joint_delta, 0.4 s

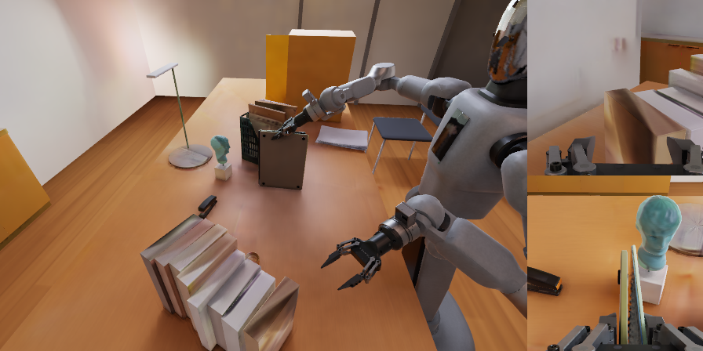R joints 16 27 -57 110 114 -24 52, 632 -279 283, 79 -1 -62, -1 -100 0, 22. L joints 87 -60 -22 -139 -42 27 -71, 438 377 268, 81 54 -24, 55 -83 0, 63. Camera 562 759 842, 9 -80 -60, -99 -11 0

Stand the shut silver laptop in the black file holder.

R511498507501506492501478 L500500500500500500500501
